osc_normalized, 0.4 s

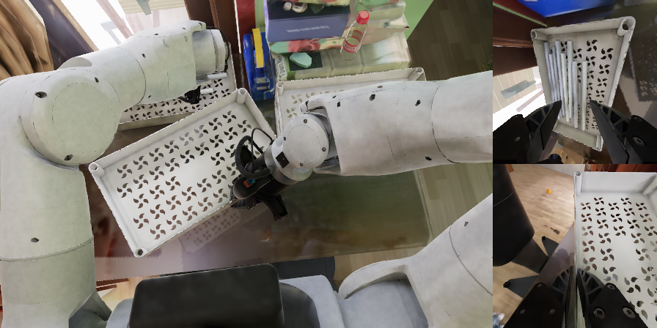R 208 -17 223, -21 58 -79, 90 42 7, 4. L 551 84 122, 33 22 -92, -94 -3 -34, 47. Camera 96 -49 892, 27 1 -96, -11 -99 -4

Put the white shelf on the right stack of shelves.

[0.279, -0.763, -0.053, -0.186, 0.033, -0.186, 1.00, 0.000, 0.000, 0.000, 0.000, 0.000, 0.000, -0.20]
